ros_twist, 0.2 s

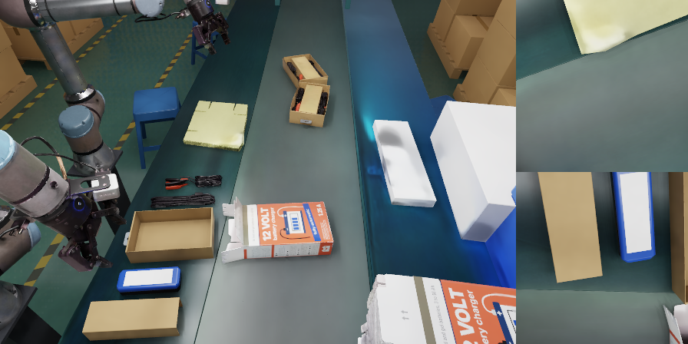R 454 -257 372, 32 14 -94, -8 99 13, 88. L 509 512 423, 47 -17 -87, 35 94 0, 87. Camera 789 -594 961, -10 70 -71, 99 14 0

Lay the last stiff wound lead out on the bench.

right_twist: {linear: {x: -0.131, y: -0.145, z: 0.082}, angular: {x: -0.17, y: -0.28, z: -0.13}}
right_gripper: {position: 0.087}
left_twist: {linear: {x: 0.000, y: 0.000, z: 0.000}, angular: {x: 0.00, y: 0.00, z: 0.00}}
left_gripper: {position: 0.088}
